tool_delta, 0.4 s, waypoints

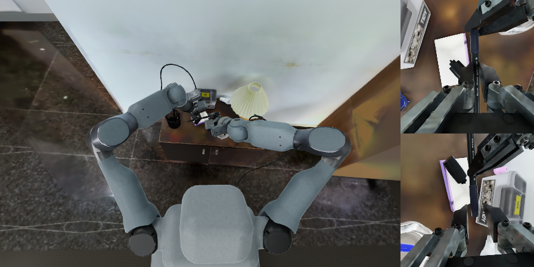R 56 1029 563, -39 69 61, -18 -71 68, 22. L 9 1029 554, 39 92 11, 27 0 -96, 8. Camera 1114, 1 91 41, 100 -1 0

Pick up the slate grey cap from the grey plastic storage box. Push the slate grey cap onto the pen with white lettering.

R500500500500499501506 L500500500500500500492
